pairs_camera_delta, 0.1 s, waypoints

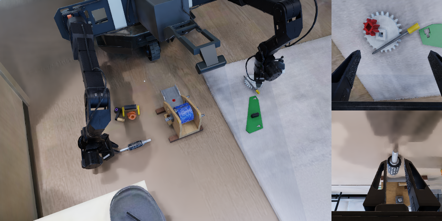R -222 172 1157, 46 27 85, -37 -81 46, 25. L 453 -163 1274, 26 32 91, -15 95 -29, 92. Camera 1129, 0 -52 -86

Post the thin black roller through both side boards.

R: position x=+16 y=+8 z=+26 rotation rx=+0.4 ry=+0.0 rz=+0.0 grip=-1 | L: position x=+0 y=+0 z=+0 rotation rx=-0.5 ry=+0.1 rz=-0.1 grip=+1
